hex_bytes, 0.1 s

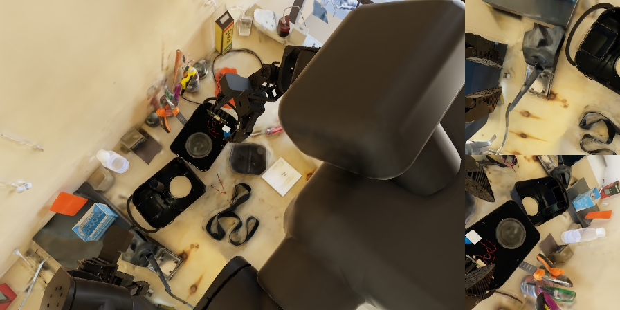R -46 932 275, -63 72 -29, -27 14 95, 95. L -249 929 -146, 17 98 -11, 93 -19 -32, 32. Camera 1063, 0 98 20, 100 0 0

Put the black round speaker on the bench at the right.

7E981E8F47F67FE7F70007BD7EF8BC8B27B48CDAC8
